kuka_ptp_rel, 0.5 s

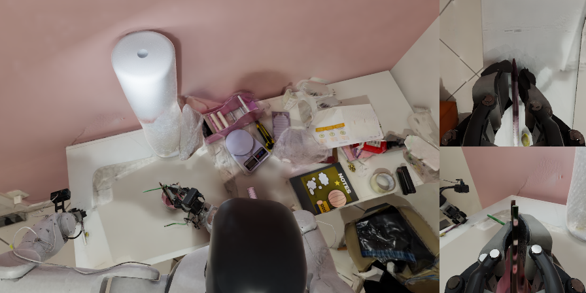R joints -32 -87 -22 -72 -18 14 -43, 344 251 162, 44 88 18, 90 -42 -16, 5. L joints 84 4 -32 -85 -22 2 -8, 242 642 12, 36 16 -92, 40 -92 -1, 7. Camera 66 53 1303, 38 1 -92, 8 -100 2

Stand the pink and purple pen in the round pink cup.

R: PTP_REL {A1 -0.28, A2 -0.12, A3 0.03, A4 0.34, A5 0.05, A6 0.20, A7 -0.12}
R: GRIP(17.0)
L: PTP_REL {A1 0.00, A2 0.01, A3 -0.01, A4 -0.06, A5 0.00, A6 0.06, A7 0.01}
L: GRIP(0.0)
